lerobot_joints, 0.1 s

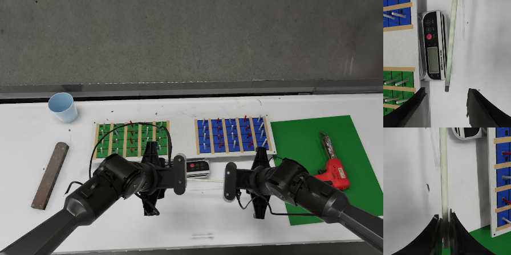R joints 41 80 -51 -11 47 -38, 245 -115 126, 31 10 -94, 95 -6 31, 6. L joints -36 76 -52 -2 45 58, 247 107 154, 33 -24 -91, -94 2 -34, 36. Camera -22 42 871, 50 -1 -87, -1 -100 1
{"right_j1.pos": 41.3, "right_j2.pos": 80.1, "right_j3.pos": -51.2, "right_j4.pos": -10.6, "right_j5.pos": 46.5, "right_j6.pos": -38.4, "right_grip.pos": 6, "left_j1.pos": -35.6, "left_j2.pos": 76.5, "left_j3.pos": -52.1, "left_j4.pos": -1.9, "left_j5.pos": 45.4, "left_j6.pos": 57.6, "left_grip.pos": 37}

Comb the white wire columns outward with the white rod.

{"right_j1.pos": 41.9, "right_j2.pos": 80.1, "right_j3.pos": -52.1, "right_j4.pos": -10.8, "right_j5.pos": 44.6, "right_j6.pos": -40.8, "right_grip.pos": 0, "left_j1.pos": -35.6, "left_j2.pos": 76.5, "left_j3.pos": -52.1, "left_j4.pos": -1.9, "left_j5.pos": 45.4, "left_j6.pos": 57.5, "left_grip.pos": 36}
